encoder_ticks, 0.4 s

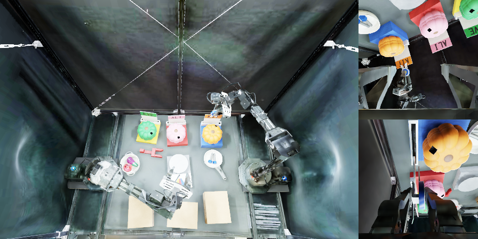R joints -67 2 5 30 74 -72, 325 -211 225, -4 50 -87, -100 0 5, 20. L joints -26 27 -28 54 103 100, -31 -10 274, 81 -14 -57, 35 90 28, 65. Camera -227 4 1244, 44 0 -90, 1 -100 1
1286,2072,2108,2392,2886,1231,20,1755,2360,1729,2659,3218,3181,65

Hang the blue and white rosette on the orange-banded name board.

1284,2074,2113,2393,2878,1225,0,1755,2360,1729,2659,3219,3181,65
